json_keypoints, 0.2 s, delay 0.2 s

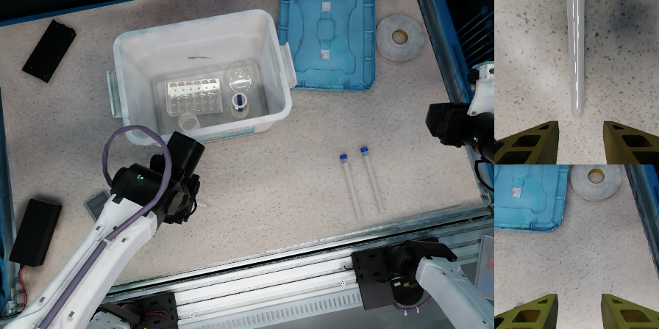R 280 -377 214, 60 -10 -79, -16 -99 0, 26. L 228 134 81, 0 -1 -100, 88 -47 1, 28. Camera 172 13 761, 15 -3 -99, -20 -98 0
{"right": {"points": [208.0, -365.0, 308.5, 284.3, -353.9, 213.7, 276.7, -399.8, 213.6]}, "left": {"points": [228.3, 136.1, 200.8, 249.4, 123.2, 80.9, 207.1, 145.8, 80.7]}}

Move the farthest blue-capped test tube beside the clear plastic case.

{"right": {"points": [210.8, -364.2, 319.3, 293.5, -352.4, 230.0, 287.0, -399.1, 230.2]}, "left": {"points": [227.9, 136.4, 200.8, 248.4, 123.9, 80.8, 206.6, 146.2, 80.7]}}
